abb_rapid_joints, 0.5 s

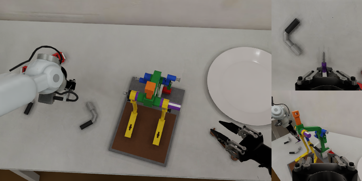R joints -11 -2 -65 113 72 17 -20, 418 -208 221, 59 72 -37, 72 -67 -16, 39. L joints -19 -47 86 -76 59 -31 28, 583 274 41, 28 -3 -96, 9 100 0, 12. Camera 113 -1 1092, 42 3 -91, 8 -100 0
T_ROB_R: MoveAbsJ [-10.9,-2.3,-64.6,112.9,72.3,17.2,-20.1], vmax, fine, tool0;
T_ROB_R: g_MoveTo 39.2;
T_ROB_L: MoveAbsJ [-18.9,-46.7,85.8,-75.7,59.1,-31.4,27.6], vmax, fine, tool0;
T_ROB_L: g_MoveTo 11.9;

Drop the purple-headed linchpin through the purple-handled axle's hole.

T_ROB_R: g_MoveTo 40.3;
T_ROB_L: MoveAbsJ [-23.2,-46.2,89.2,-78.2,56.5,-31.0,27.9], vmax, fine, tool0;
T_ROB_L: g_MoveTo 0.0;
